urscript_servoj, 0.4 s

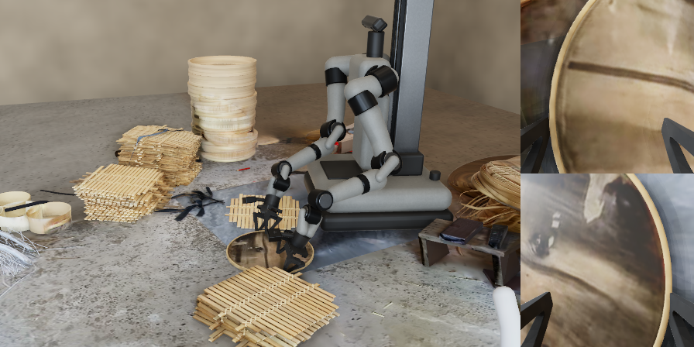R joints 11 -21 -27 -67 4 44 5, 451 187 33, 33 48 -82, 33 -87 -37, 90. L joints 22 27 27 -100 17 54 -32, 399 407 29, 49 -18 -85, 13 -95 28, 90. Torso joints 11. Base. Camera 561 1963 908, -5 -94 -34, -100 6 0
servoj([0.1921, -0.3706, -0.4660, -1.1660, 0.0624, 0.7623, 0.0843]) # right
rq_move(0) # right
servoj([0.3867, 0.4710, 0.4756, -1.7468, 0.2906, 0.9500, -0.5668]) # left
rq_move(0) # left
set_torso([0.011])
set_base([0.000, 0.000, 0.0000])

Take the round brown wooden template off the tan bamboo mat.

servoj([0.2075, -0.3316, -0.4448, -1.2729, 0.0487, 0.8139, 0.0075]) # right
rq_move(2) # right
servoj([0.3667, 0.5165, 0.4822, -1.6922, 0.3055, 0.9194, -0.6413]) # left
rq_move(2) # left
set_base([0.000, 0.000, 0.0006])
